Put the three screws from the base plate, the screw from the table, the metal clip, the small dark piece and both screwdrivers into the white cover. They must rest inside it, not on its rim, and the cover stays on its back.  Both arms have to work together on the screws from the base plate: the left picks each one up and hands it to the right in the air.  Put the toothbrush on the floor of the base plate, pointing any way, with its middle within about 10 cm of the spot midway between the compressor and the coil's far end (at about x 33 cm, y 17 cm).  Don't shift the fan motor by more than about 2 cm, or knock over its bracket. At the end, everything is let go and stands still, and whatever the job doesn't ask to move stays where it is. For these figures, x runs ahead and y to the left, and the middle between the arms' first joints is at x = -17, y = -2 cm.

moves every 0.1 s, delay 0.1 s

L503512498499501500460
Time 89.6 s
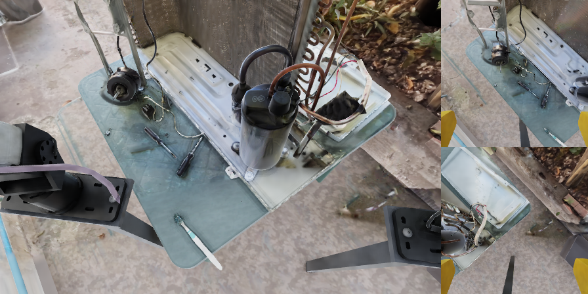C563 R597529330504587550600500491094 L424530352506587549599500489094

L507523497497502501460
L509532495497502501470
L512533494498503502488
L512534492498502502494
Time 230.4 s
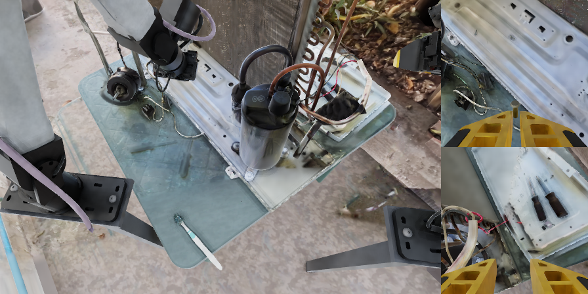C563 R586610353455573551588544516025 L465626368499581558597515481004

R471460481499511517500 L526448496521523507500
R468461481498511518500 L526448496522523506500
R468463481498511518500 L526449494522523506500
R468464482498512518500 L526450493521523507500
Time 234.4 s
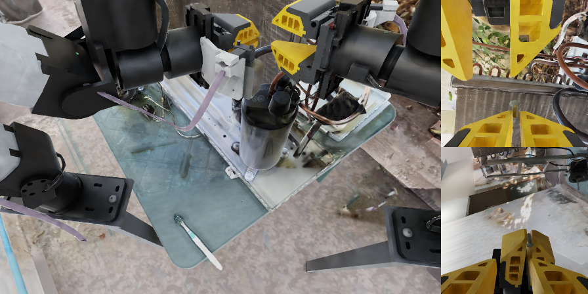C563 R512562323425520563499595468025 L507567329587522545493594467004

R502500500 L503494498
L501499498
hold
hold
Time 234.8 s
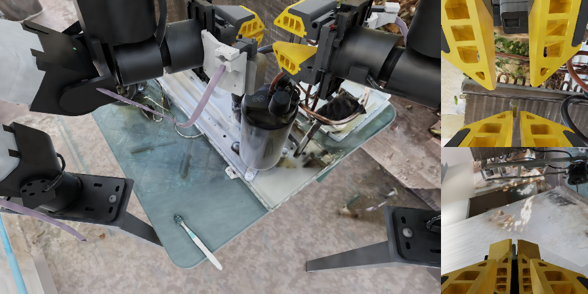C563 R513563323426521564499595468025 L508564328588519543495595469004

hold
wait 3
R497502502
R495503504
R493504505
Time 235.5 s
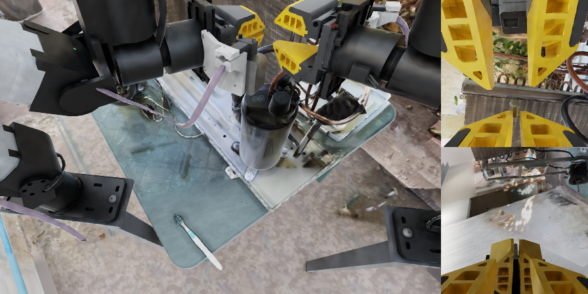C563 R513563324426521564498595468025 L508564328588519543495595469004

R493502505
R493500505
R491497506
R491496506
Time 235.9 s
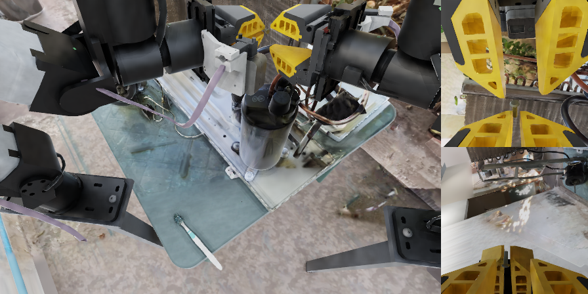C563 R512565324426522564500594467025 L508564328588519543495595469004

R493494505
R494490505502500502500
R494489505503500503500
R494489505503500503500
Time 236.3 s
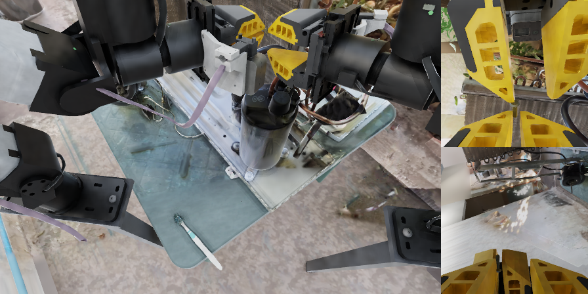C563 R511566325426523564500594466025 L508564328588519543495595469004

R494491504
R495492503
R497492503501500502495
R498495502501500501495
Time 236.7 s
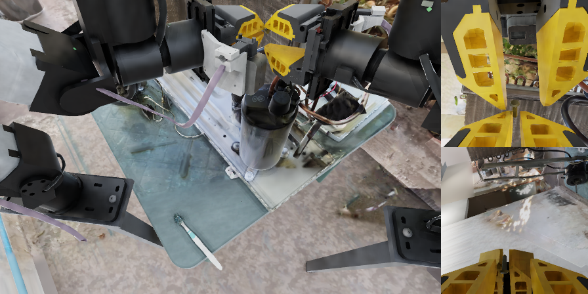C563 R510565325426521564499595468024 L508564328588519543495595469004

R499498501500500500495
R500499501500500500495
R500500501500500500495
R500501500500500500495
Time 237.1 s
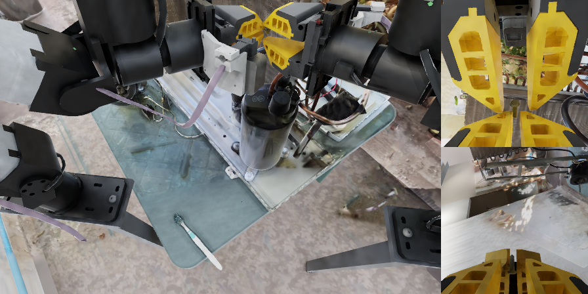C563 R510564326426520564498595468017 L508564328588519543495595469004

R500501500500500500495
R501502500500500499495
R500502499500500499495
R500501499500500500495
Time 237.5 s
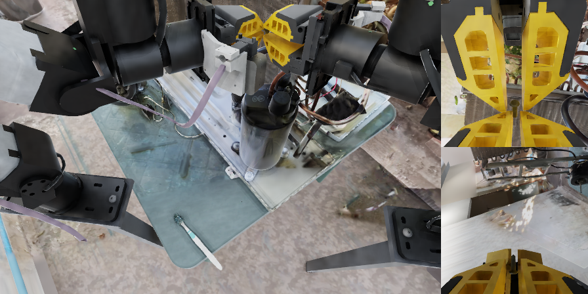C563 R510563326426520564498595469009 L508564328588519543495595469004

R500501499500500500495
R500501499500500500495
R500501499500500500495
R501501499500500500495
R501501499500500500509
R500501499
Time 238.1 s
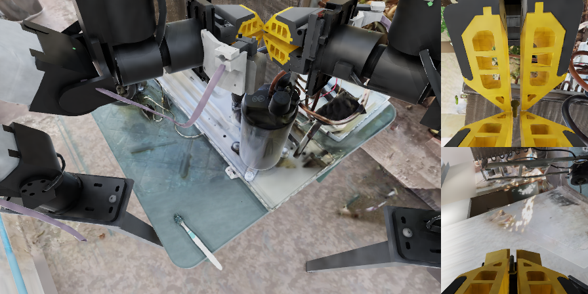C563 R510564326426520564498595469005 L508564328588519544495595469004

R500501500
R501501500
L500501500500500500514
L501501500500500500514
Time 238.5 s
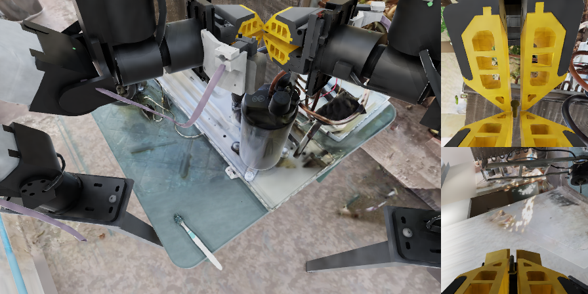C563 R510563326426519565498595469005 L508564328588519544495595469007

R501502499 L501501500500500500507
R501503499
R501502499
R501503499
R510501493 L491500497
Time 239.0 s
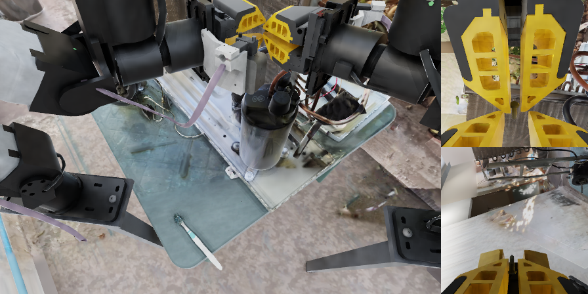C563 R510563326426519565497595469005 L508564328588519543495595469017

R519499486 L482499493
R532499490501497496500 L473506497498498502500
R538499499503494494500 L468518502496497505500
R539503504505492491500 L467528507493496508500
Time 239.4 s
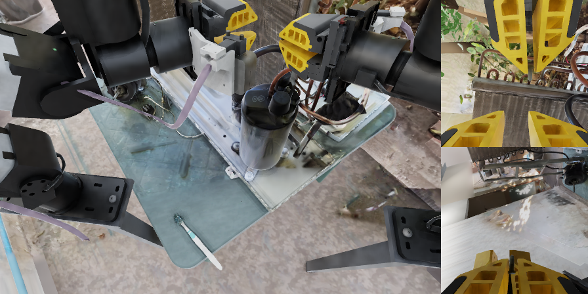C563 R517564323427522565500594467005 L504562327588518544496595469017

R534508504506487489500 L471532512493495508495
R530510504507484488500 L476531514493496507495
R529511505508482487500 L477536516492496508495
R515504501508483491500 L483532510493498508495
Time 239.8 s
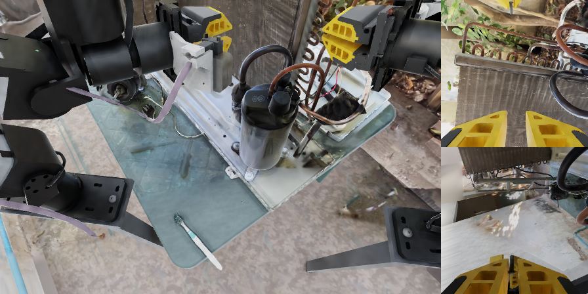C563 R534570329428532561513593467005 L495569333583526549493592462012

R514498504510483492500 L483534509493498508495
R519495511512483491500 L482536512493497509495
R527499516512484489500 L479540516492496510500
R528500516514482488500 L479540518492496509500
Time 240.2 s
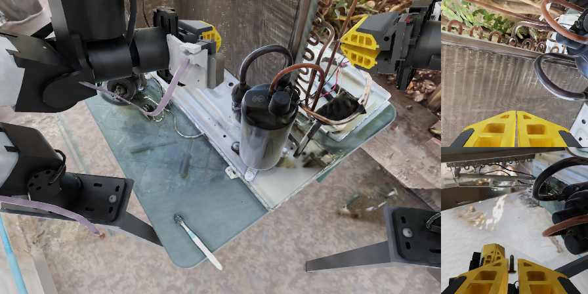C563 R543576331425539552525591468005 L490578338578537550488588454000

R528499517516481487500 L479537519493497509500
R527498518518481487500 L481534517493497508500
R528500520520481487500 L483530519494497507500
R530503522520481486500 L485527523495497507500
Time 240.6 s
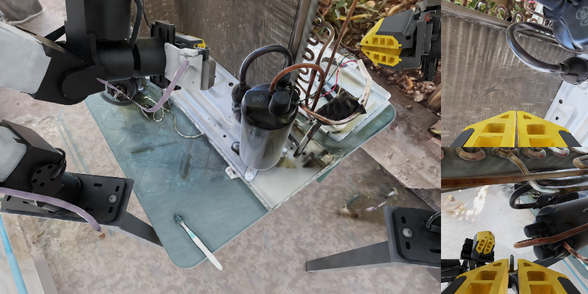C563 R551580335423547543538588472005 L485589343572547551484582446000

R529504521520483487500 L486523524496497506500
R529507523520484487500 L487521524497498506500
R530510523519485487500 L488521524497498506500
R532515524517485487500 L488523525496498506500
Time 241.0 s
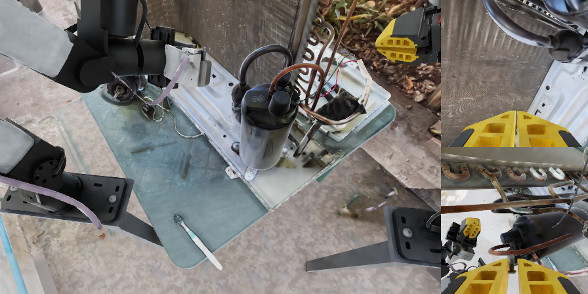C563 R561585340423553536551585485005 L480598350565556551481577439000

R525509519514489490500 L491515517498499504500
R525512519514489489500 L490516517497498504500
R527515519512489489500 L489519519496497505500
R532523522511489488500 L486525525494496507500
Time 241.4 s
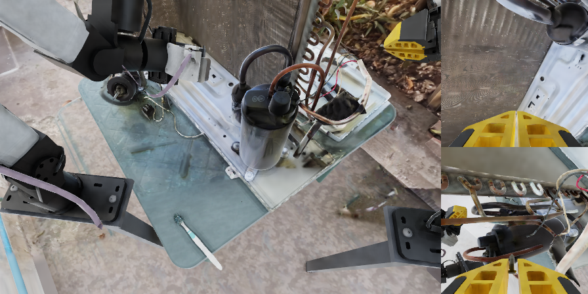C563 R568591345424557532559580498005 L478604356561562550480573435000

R525517517509492490500 L488520517496497506500
R524518516509491489500 L487520517496496507500
R525521518509490489500 L486522520495495508500
R530528521509490488500 L483527526493494509500
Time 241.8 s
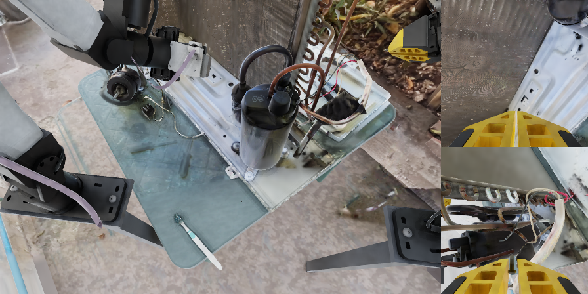C563 R575599349427562528567574509005 L476611362556567548479568430000

R523522514507492491500 L484521519496495507500
R522522513506492490500 L484520519496495507500
R523525516507491489500 L484524520494495508500
R526532518507490488500 L482528526493494510500
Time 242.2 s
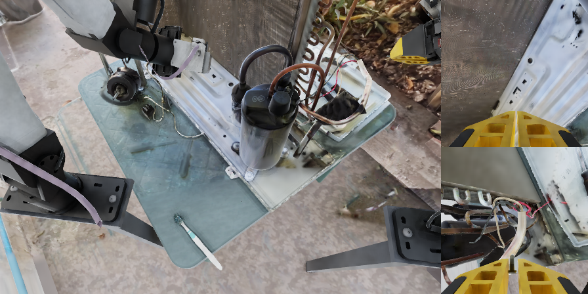C563 R581608354432568526573566519005 L474617369549574546478562424000

R521525513505492491500 L484521519496495508500
R521525514506492489500 L484521520496495508500
R522528517508491488500 L483526522494494509500
R522532518508490487500 L482529526493493510500
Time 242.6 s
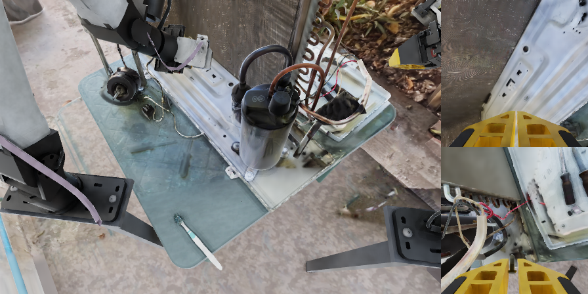C563 R586617358437574523577557528005 L472624376542580544478556420000

R519536514506489487500 L480531527493493510500
R518537513506488486500 L480532529492493510500
R516532513506489487500 L481529526493493509500
R513532511506488486500 L481529526493493510500
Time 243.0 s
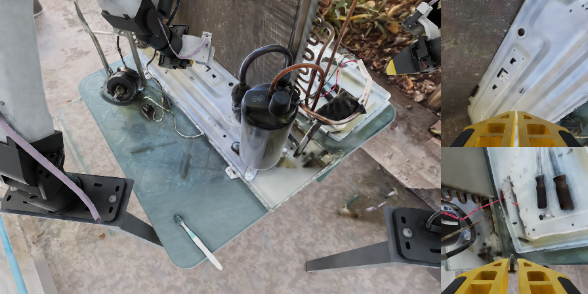C563 R591629361445581521581545538005 L469633385532586539479547414000

R508533510507487485500 L481531527493492510500
R504530509506488486500 L482529526493492509500
R497534505504488487500 L480530525493492509500
R494539503503488487500 L480530526492492509500
